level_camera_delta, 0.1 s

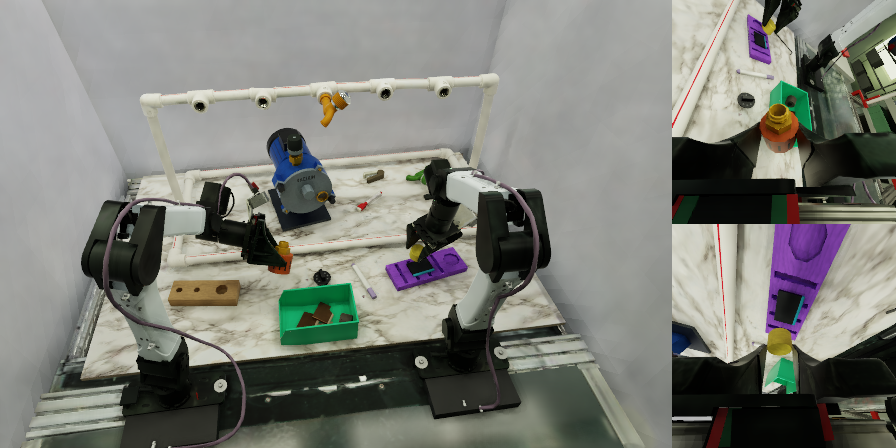R 206 785 717, -3 98 19, 51 18 -84, 37. L -130 745 659, 97 24 -2, 12 -57 -82, 52. Camera 886, 0 70 72, 100 0 0

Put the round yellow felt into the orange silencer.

R470494509521502502463 L492497509484495499459
